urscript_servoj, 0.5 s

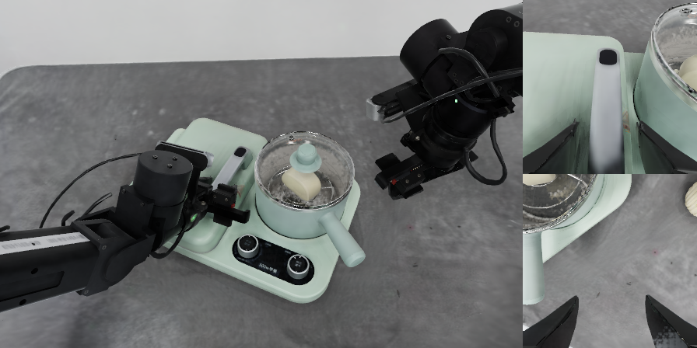R joints 21 87 84 -76 -3 -7, 284 -199 189, 12 6 -99, 47 -88 1, 50. L joints -37 85 39 14 -6 -9, 344 70 120, 74 -41 -54, -44 -90 8, 42. Camera -40 17 629, 62 -2 -78, -3 -100 0
servoj([0.3612, 1.5205, 1.4693, -1.3270, -0.0459, -0.1224]) # right
rq_move(117) # right
servoj([-0.6419, 1.4834, 0.6803, 0.2501, -0.1022, -0.1590]) # left
rq_move(140) # left

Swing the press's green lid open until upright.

servoj([0.3142, 1.5124, 1.4683, -1.3249, -0.0514, -0.1060]) # right
rq_move(115) # right
servoj([-0.6411, 1.4826, 0.6794, 0.2507, -0.1024, -0.1589]) # left
rq_move(202) # left
